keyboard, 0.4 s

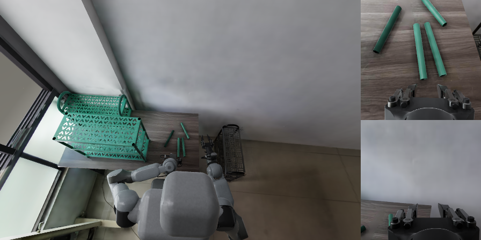R 226 1171 501, -12 27 96, 99 0 13, 43. L 9 1294 344, 17 88 44, 98 -11 -16, 42. Camera 1383, 2 88 48, 100 -2 0

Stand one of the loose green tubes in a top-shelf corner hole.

R> x1 L> d7 f17 w56 i6 q5 j3
